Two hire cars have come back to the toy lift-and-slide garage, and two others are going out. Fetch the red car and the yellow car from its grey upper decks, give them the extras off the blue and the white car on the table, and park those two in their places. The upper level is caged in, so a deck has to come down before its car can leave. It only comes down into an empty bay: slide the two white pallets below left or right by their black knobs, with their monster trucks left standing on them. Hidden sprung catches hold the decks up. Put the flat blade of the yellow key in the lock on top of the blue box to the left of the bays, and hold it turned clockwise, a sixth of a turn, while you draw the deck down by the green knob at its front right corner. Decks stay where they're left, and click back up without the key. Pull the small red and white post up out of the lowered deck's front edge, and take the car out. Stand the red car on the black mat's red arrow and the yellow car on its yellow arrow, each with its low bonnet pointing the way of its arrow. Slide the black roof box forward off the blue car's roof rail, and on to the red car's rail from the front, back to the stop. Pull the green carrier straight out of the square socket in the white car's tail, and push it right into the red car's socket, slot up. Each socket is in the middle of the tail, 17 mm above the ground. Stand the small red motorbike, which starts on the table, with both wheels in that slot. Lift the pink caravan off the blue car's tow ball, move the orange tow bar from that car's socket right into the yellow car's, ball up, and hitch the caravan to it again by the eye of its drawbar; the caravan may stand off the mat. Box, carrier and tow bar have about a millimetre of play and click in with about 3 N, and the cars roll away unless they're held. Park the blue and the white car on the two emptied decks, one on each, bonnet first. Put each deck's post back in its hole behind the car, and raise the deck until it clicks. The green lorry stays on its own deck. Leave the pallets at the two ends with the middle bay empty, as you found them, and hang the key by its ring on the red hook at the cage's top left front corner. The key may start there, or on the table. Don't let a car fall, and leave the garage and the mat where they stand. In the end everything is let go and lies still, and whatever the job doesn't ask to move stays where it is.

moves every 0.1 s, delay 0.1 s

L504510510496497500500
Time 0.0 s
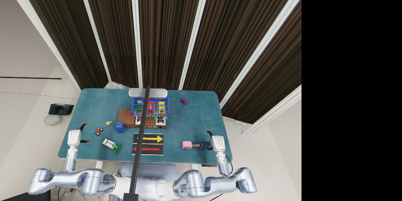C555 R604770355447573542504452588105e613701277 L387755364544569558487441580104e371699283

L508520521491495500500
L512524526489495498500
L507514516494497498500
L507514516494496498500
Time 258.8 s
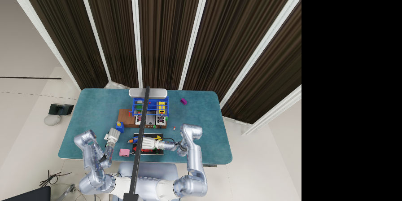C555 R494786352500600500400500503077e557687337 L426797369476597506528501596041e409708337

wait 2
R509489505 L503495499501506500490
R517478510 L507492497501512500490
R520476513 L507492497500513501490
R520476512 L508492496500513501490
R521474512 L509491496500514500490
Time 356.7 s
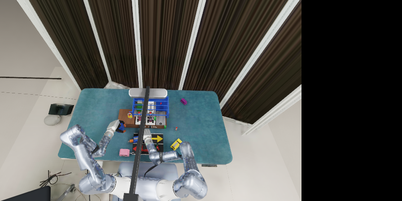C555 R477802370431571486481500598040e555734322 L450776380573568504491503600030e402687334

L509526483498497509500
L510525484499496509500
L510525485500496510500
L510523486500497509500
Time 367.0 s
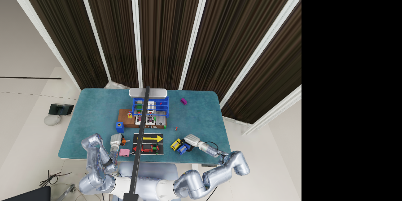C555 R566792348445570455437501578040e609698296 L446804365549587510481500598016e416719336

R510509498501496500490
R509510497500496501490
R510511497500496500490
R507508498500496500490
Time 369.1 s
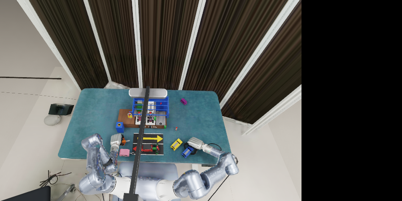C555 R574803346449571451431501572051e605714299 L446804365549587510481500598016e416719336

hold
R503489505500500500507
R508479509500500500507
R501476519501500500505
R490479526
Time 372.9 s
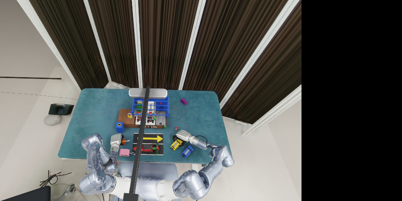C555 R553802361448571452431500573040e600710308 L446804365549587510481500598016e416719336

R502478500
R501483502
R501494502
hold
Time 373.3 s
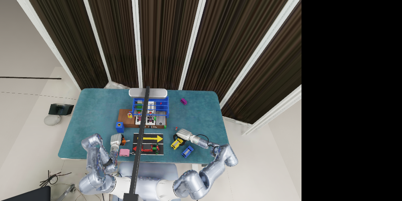C555 R553796361448571451432500573040e602705307 L446804365549587510481500598016e416719336

hold
R490495503500508500490
R478491506500517500490
R471487504499520501490
R470487502498520502490
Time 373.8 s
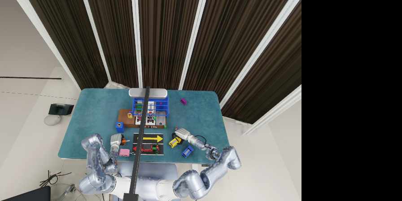C555 R548795363444573461443500582040e605705302 L446804365549587510481500598016e416719336

R475493503498518503490
R476490500498511506490
R482490498497507506490e499499504
R478490502499512503490e498469546
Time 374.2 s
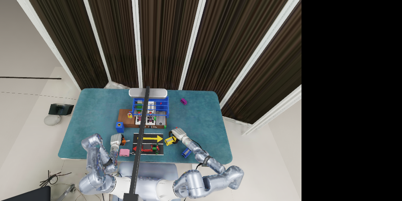C555 R540792365436572472459499591040e606719286 L446804365549587510481500598016e416719336

R476495505499518499490e487479555 L513500507500504500490
R469497504498520500490 L527499514500509500490
R473497501498513501490 L525498513500507499490
R470499501499509502490 L521498510500505499490
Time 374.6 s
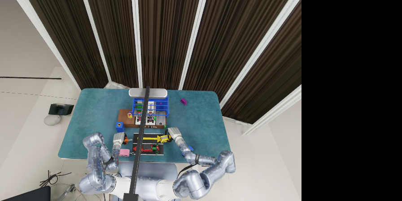C555 R530790367432572486480500598040e601716303 L452804368549587507487500599016e419717338

R468502505501511500490 L521499511500504500490
R460503503500511501490 L525498513500504500490
R473501501500507502490 L516499507
R476504503500504501490 L516503505500504499490
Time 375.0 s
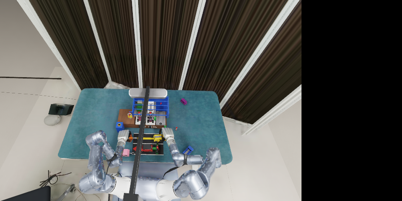C555 R517791369430572496494500600040e589727311 L461803372550587504493500600016e423715339

R473509507500505500490 L519508508500506500490
R465510505500504501490 L523509509500507500490
R477507503 L517506505500505499490
R483507503500502500490 L508502502
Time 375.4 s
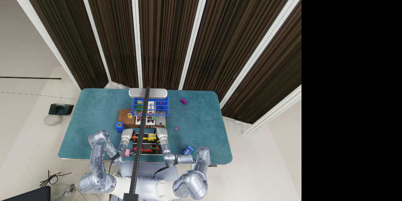C555 R507794371430571500500500600040e578734314 L467806375550587500500500600016e426715340

R485508504 L502500500
R483509502e479502508 L501500500
R487507503e482499509
R493504502501501499490
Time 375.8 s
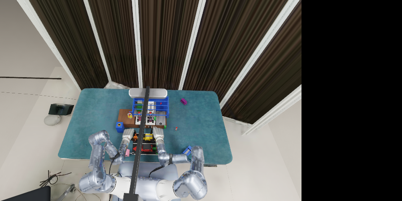C555 R500797373430571501501500600040e570736316 L469806375550586499501500600016e426715340

R496505501
R496507501
R497507501e493496506
R497506500e493495507
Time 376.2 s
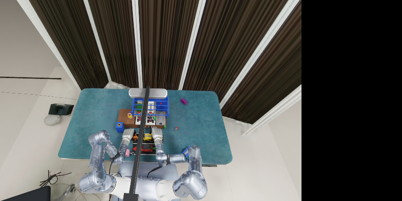C555 R499800373430571502503500600040e567737317 L469806375551586499501500600016e426715340

R499506501
R501506503
R499503501
hold
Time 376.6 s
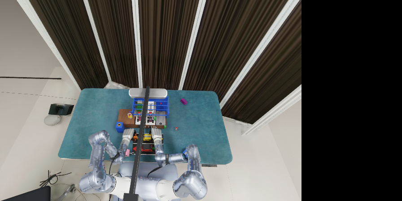C555 R498802374430571502503499600040e565736318 L469806375551586500501500600016e426715340

hold
hold
L504501500
L507503500
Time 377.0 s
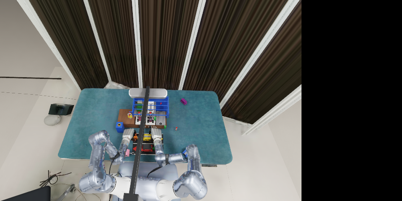C555 R498802374430571502502499600040e565736318 L469806375551586500501500600016e427716340

L509503500500499501490
L509503500
Re496494507 L509502500
Re495492508 L506501501
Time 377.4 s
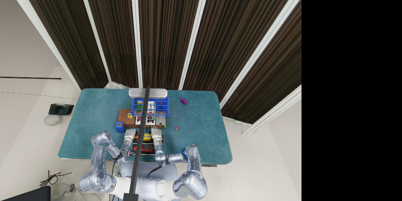C555 R498802374430571502503499600040e565736319 L473807375550587500501500600016e429717340

L506500501
L506499500
L510500499
L512500500
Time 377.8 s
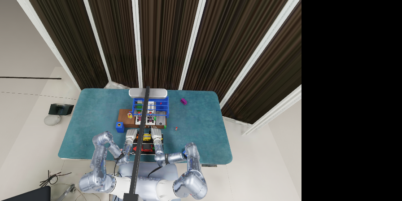C555 R498802374430571503502499600040e564734321 L475807375550587500501499600016e431718339

Re497494506 L514500499
Re496493507 L514500499
R498501499 L515501499
R494501498 L515501498
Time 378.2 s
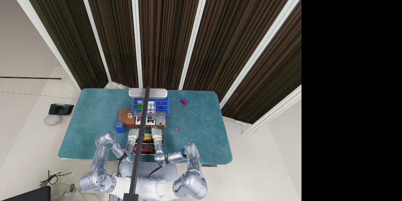C555 R498802374430571503503499600040e563733322 L480807375549587501500499600016e435719339

R493501498 L510500498
R493501498 L508501498
R491501497 L510501497
R489501496e489496505 L512501496
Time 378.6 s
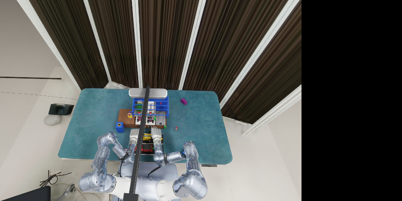C555 R498802375431572504504498600040e561733323 L482807376548587502499498600016e437719339

R489501495e491495505 L512501495498502498490
R490501495499497501490 L512501495498502498490
R493501495499497501490 L509501495498503498490
R496501495499497502490 L506501494498503498490
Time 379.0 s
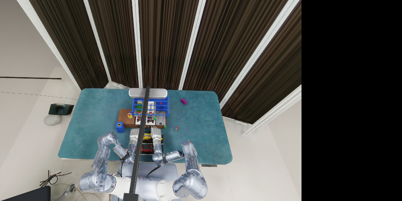C555 R498802375431573505505498600040e559732324 L482807376548588502498498600016e437719339

R498501494499497502490 L502501494499502498490
R499501494 L501501495
R498501495 L501501496
R497501497e498497503 L501501497
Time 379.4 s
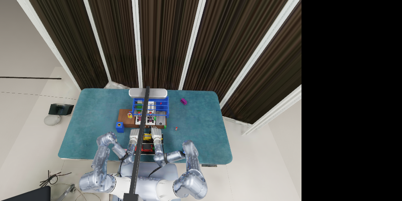C555 R498802374431572504503498600040e561731324 L482807375549587501500499600016e436719339

R497501497e498497503 L501501498
R497501497 L501501498
R497501497 L501501498
R497501497 L501501498
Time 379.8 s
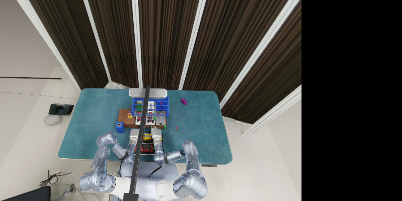C555 R498802374431572503503498600040e561730324 L482807375549587501500499600016e436719339

R497501497 L501501498
R498501497 L501501498
R498501497 L501500498
R498500497 L501500498
R498500498
R498501498
R498501498
R498500498
R498500498
R498501498
R498500499
R498500499
R498500499 L501500500499500500523
R498500499 L501500500499500500523
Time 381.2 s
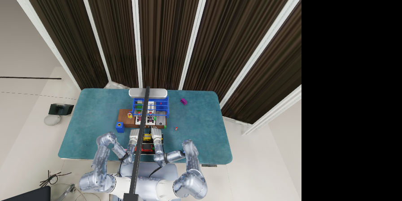C555 R498802374430572503503498600040e561730325 L482807375549587500500499600016e436719339

R498500499 L501500500500500499513
L497499503501499500505
L497499503
L497499503
